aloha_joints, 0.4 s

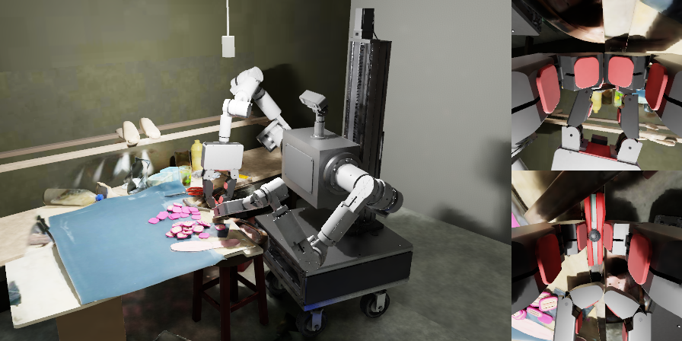R joints 52 85 133 88 143 -62 -43, 450 -231 15, 13 0 -99, -99 -3 -13, 36. L joints -120 -102 133 -112 -50 86 -161, 419 -150 16, -5 -87 -48, 100 -5 0, 1. Torso joints 44. Base. Camera 1002 1546 855, -36 -87 -34, -92 38 0
[-2.098, -1.786, 2.317, -1.954, -0.866, 1.494, -2.815, 0.01, 0.902, 1.484, 2.317, 1.541, 2.495, -1.088, -0.746, 0.34, 0.044, 0.000, 0.000, 0.000]

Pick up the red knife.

[-2.098, -1.786, 2.317, -1.954, -0.866, 1.495, -2.815, 0.00, 0.902, 1.484, 2.317, 1.541, 2.495, -1.088, -0.747, 0.42, 0.044, 0.000, 0.000, 0.000]
